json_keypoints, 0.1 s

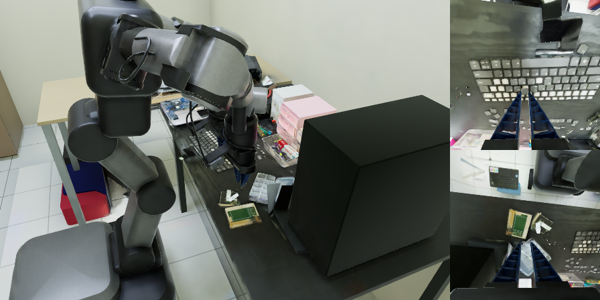R 242 -308 123, 1 0 -100, -14 99 0, 19. L 297 6 32, 0 0 -100, -12 99 0, 14. Camera -76 -990 774, 30 76 -58, 93 -36 0
{"right": {"points": [240.6, -308.2, 242.6, 244.3, -327.5, 122.6, 238.9, -289.1, 122.6]}, "left": {"points": [297.7, 6.8, 151.9, 295.1, 22.9, 31.8, 299.3, -10.4, 31.9]}}

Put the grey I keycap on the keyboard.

{"right": {"points": [240.3, -308.0, 242.7, 244.1, -327.8, 122.7, 238.6, -288.5, 122.6]}, "left": {"points": [297.8, 5.9, 148.2, 295.0, 21.4, 28.2, 299.5, -9.8, 28.2]}}
